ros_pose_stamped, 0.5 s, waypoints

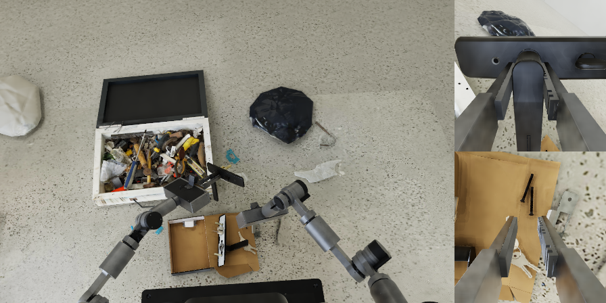R 415 -81 70, 8 26 -96, 25 -94 -23, 18. L 562 38 183, 59 -75 -31, -58 -66 48, 22. Camera 15 8 1428, 46 -1 -89, -5 -100 -1
right_pose: {position: {x: 0.4151, y: -0.0811, z: 0.0698}, orientation: {x: -0.983, y: -0.120, z: -0.058, w: 0.123}}
right_gripper: {position: 0.0183}
left_pose: {position: {x: 0.5621, y: 0.0381, z: 0.1832}, orientation: {x: 0.794, y: -0.152, z: 0.445, w: 0.385}}
left_gripper: {position: 0.0217}

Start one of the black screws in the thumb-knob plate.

right_pose: {position: {x: 0.4172, y: -0.0744, z: 0.0409}, orientation: {x: -0.985, y: -0.116, z: -0.112, w: 0.062}}
right_gripper: {position: 0.0184}
left_pose: {position: {x: 0.5622, y: 0.0381, z: 0.1832}, orientation: {x: 0.794, y: -0.152, z: 0.445, w: 0.385}}
left_gripper: {position: 0.0000}
